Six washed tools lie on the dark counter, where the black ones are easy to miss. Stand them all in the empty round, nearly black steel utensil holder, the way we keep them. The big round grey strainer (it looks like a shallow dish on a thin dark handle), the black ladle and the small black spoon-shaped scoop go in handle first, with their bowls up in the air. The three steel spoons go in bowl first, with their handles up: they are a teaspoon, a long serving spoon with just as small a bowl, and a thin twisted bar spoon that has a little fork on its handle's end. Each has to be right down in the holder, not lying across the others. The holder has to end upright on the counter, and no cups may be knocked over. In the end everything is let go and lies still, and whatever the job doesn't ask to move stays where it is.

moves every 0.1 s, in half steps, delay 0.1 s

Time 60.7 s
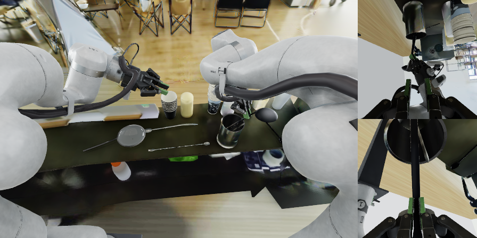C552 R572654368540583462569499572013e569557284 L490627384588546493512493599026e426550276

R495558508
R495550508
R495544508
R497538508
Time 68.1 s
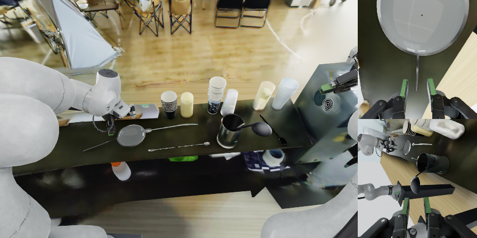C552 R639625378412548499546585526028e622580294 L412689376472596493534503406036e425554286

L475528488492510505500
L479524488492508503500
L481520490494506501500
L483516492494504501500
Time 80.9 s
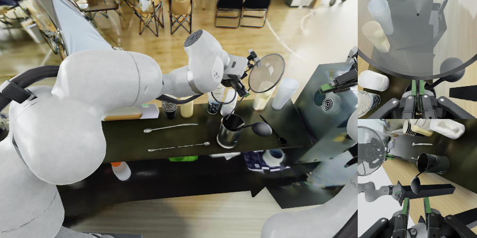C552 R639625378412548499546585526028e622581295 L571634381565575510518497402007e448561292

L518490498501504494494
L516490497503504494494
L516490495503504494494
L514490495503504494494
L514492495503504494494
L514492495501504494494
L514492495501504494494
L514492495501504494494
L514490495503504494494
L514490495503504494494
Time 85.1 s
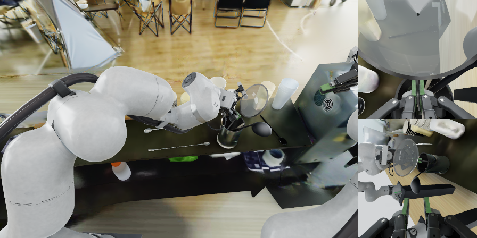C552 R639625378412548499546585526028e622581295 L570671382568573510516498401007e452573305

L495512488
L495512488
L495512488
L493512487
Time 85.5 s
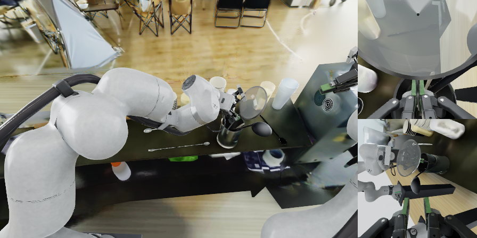C552 R639625378412548499546585526028e622581295 L570674382568573510516498401007e452574306

L495506490
L495500490
L495494490
L497492490
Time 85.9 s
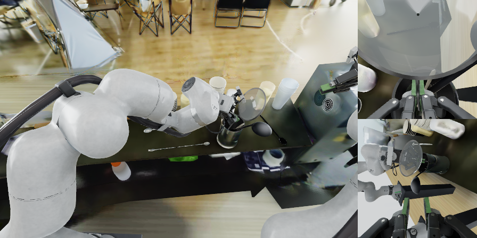C552 R639625378412548499546585526028e622581295 L570676382567573510516498401007e452575307

L497492488
L497492488
L497492488
L497492490
L495492490
L495494490
L495496492
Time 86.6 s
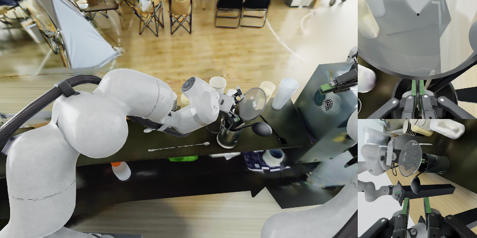C552 R639625378412548499546585526028e622581295 L570675381568573509516498401007e452575307

L495496492
L495496492
L495496492
L495496492
L495496492
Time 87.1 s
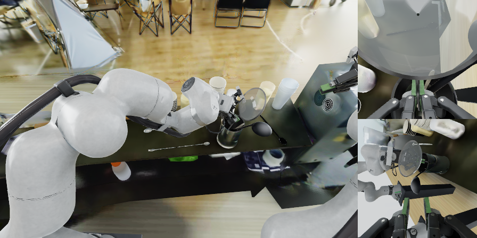C552 R639625378412548499546585526028e622581295 L570675381568573509516497401007e452575307

L497496494
L496496496
L496496498
L496494498
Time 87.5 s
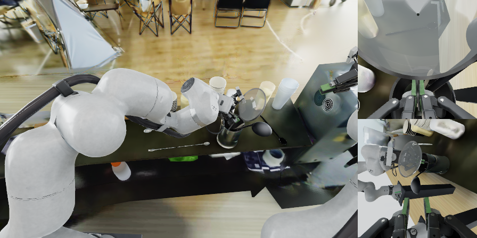C552 R639625378412548499546585526028e622581295 L570675380568573509516497401007e451575307

L496494498
L498494498
L498496498
L498496498
L498496498
L498496498
L498496498
L496494498500500502516
L494494497500500502516
L492492495500500502515
L489492493500500502506
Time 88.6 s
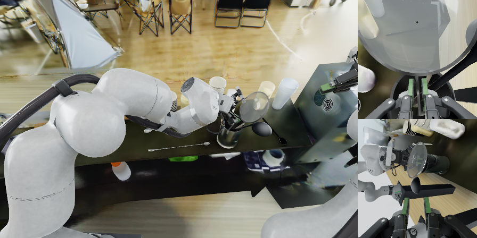C552 R639625378412548499546585526028e622581295 L570674381568572509516498401023e451574307

L459474482498500504500
L430452474497500506500
L407456460497502512500
L396466447497504516500
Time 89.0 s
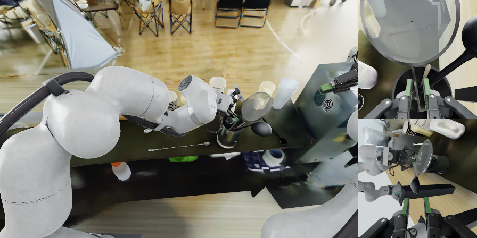C552 R639625378412548499546585526028e622581295 L564670380567573511517499401023e448570303

L393482437496506518500
L395500435496506518500
L397514439497506516500
L396522443497506516500
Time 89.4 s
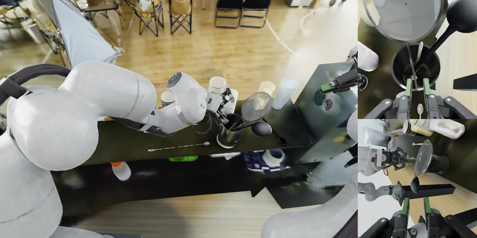C552 R639625378412548499546585526028e622581295 L550668374562578510516500401023e443561295

L398528451495506514500
L399528457495506512500
L403528462495506512500
L405528466497506510500
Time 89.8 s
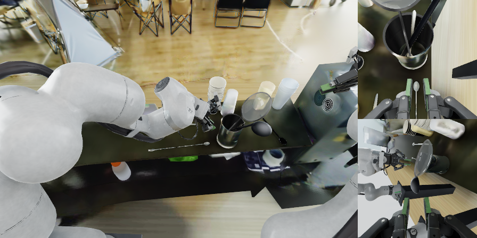C552 R639625378412548499546585526028e622581295 L535674369557582509514501401023e439557289

L408528470497506510500
L410528472497506508500
L440516477496504504500
L441518481496504504500
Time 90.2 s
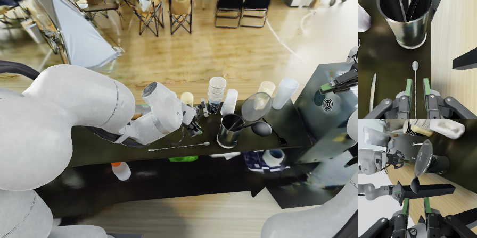C552 R639625378412548499546585526028e622581295 L520679367552585509514502401023e436555286

L439520483496504504500
L429528484496506506500
L421536487496506504500
L420542491496506504500
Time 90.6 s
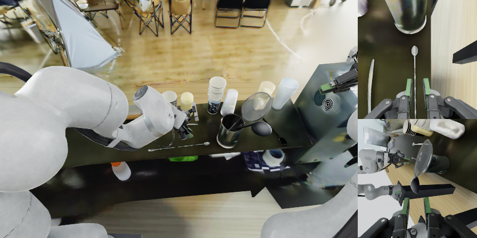C552 R639625378412548499546585526028e622581295 L510684366550586508513502401023e434554285

L426540496496504502500
L450530496
L466528499
L478528500496504496500
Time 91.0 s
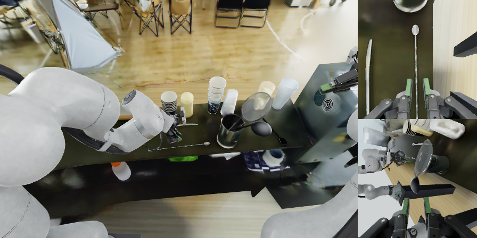C552 R639625378412548499546585526028e622581295 L498690366547588508513502401023e432554286

L484530503496504496500
L486530505496504496500
L489528507
L493524507
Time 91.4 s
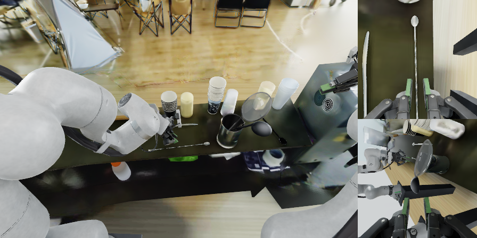C552 R639625378412548499546585526028e622581295 L494694365548588507512501401023e431555288

L497520508
L499518510
L499518512
L497518512
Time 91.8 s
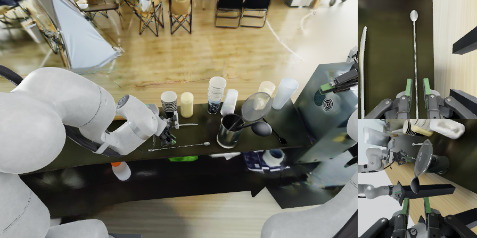C552 R639625378412548499546585526028e622581295 L492696365548588506511501401023e430556290

L501514512
L505510510
L509508511
L511504511
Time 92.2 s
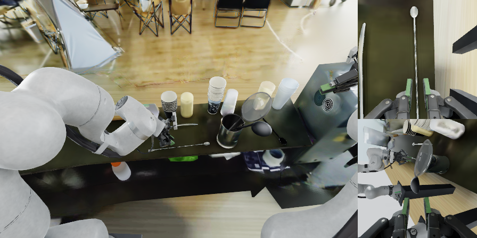C552 R639625378412548499546585526028e622581295 L491697365548587506511500401023e429557291

L511504511
L511504511
L511504511
L511504511
L511504511
L509502511
L507502507
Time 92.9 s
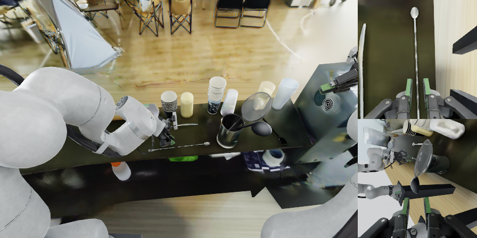C552 R639625378412548499546585526028e622581295 L492698366549587506511500401023e429557292

L506502504
L504500500
hold
hold
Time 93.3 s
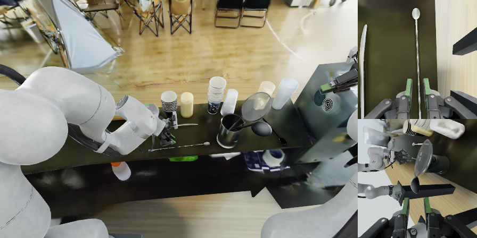C552 R639625378412548499546585526028e622581295 L492698367549587506511500401023e429558293

hold
hold
hold
hold
hold
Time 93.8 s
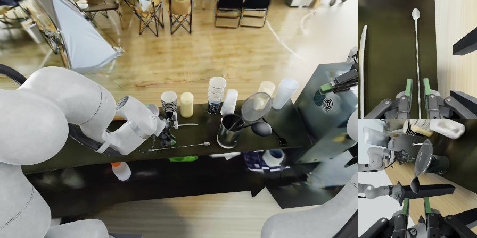C552 R639625378412548499546585526028e622581295 L492698367549587505511500401023e429558293

hold
hold
L498524498500500500514
L496546496500498500514
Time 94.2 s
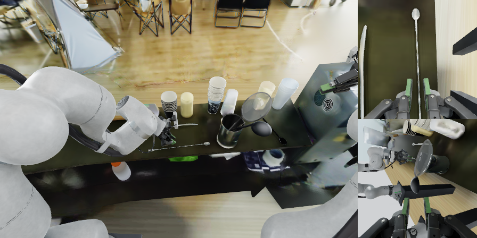C552 R639625378412548499546585526028e622581295 L492698367549587506511500401025e429558294

L497562494500498500512
L499560492
L501556494
L504546498
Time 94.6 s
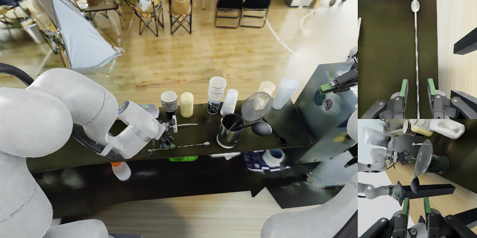C552 R639625378412548499546585526028e622581295 L491706365549587506512500401037e428561298

L508538503
L510528505
L510522505
L510518505
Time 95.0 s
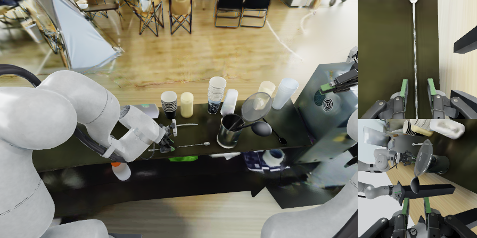C552 R639625378412548499546585526028e622581295 L491711365548587506512500401037e427564302

L510514503
L510512503
L510512503
L510510503
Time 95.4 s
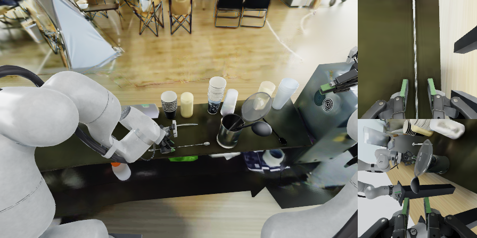C552 R639625378412548499546585526028e622581295 L491713365548587506512500401037e427566304

L508510503
L508510503
L508510503
L510510503
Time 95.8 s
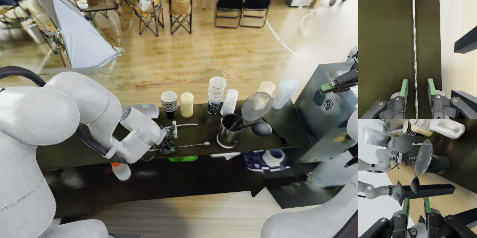C552 R639625378412548499546585526028e622581295 L491714365548587506512500401037e427567305

L510506503
L510504503
L508504503
L508504503
L508504503
L506504501
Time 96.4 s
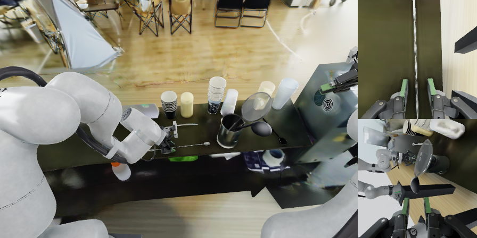C552 R639625378412548499546585526028e622581295 L491714366549587506512500401037e426567306

L504504500
L500504500
L500504498
L500504498
